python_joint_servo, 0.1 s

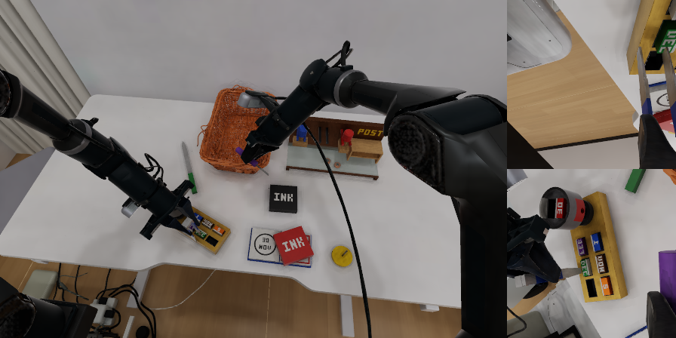R joints 25 132 -100 42 65 -45, 362 12 187, -24 58 -78, 68 -47 -56, 13. L joints -9 118 -42 -60 42 -22, 213 131 102, -24 -56 -79, 90 -44 4, 21. Camera -1 -35 681, 55 6 -83, 10 -99 0
right.servo_j([0.437, 2.307, -1.750, 0.739, 1.133, -0.788])
right.gripper.move(0.013)
left.servo_j([-0.162, 2.055, -0.730, -1.049, 0.739, -0.376])
left.gripper.move(0.021)

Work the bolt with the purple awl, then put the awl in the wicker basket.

right.gripper.move(0.000)
left.servo_j([-0.164, 2.054, -0.753, -1.048, 0.742, -0.383])
left.gripper.move(0.019)
